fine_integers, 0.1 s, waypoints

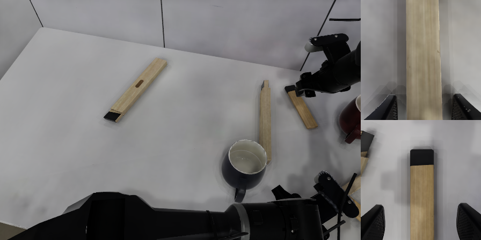R 546 -222 78, 35 21 -91, 46 -89 -3, 57. L 247 -230 13, 33 -32 -89, -72 -69 -2, 42. Camera 30 -29 625, 54 14 -83, 25 -97 0
54617,-22213,7750,-28744,-6950,-6034,5723,24693,-23022,1332,26665,-11504,6611,4161

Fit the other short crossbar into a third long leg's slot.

54584,-22265,7777,-28775,-6962,-6015,5628,24630,-23969,1881,26250,-11475,6847,4492
